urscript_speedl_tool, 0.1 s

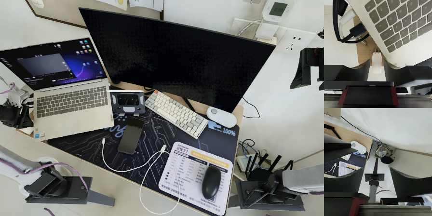R 448 409 345, 1 87 49, 100 2 -5, 87. L -625 675 364, 18 87 47, 94 -1 -35, 43. Camera 717, -1 84 54, 100 2 0

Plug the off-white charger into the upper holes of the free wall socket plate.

speedl(in_tool([0.000, 0.000, 0.000, 0.00, 0.00, 0.00]), a=5) # right
rq_move(0) # right
speedl(in_tool([0.008, 0.000, -0.008, 0.02, 0.08, 0.00]), a=5) # left
rq_move(142) # left
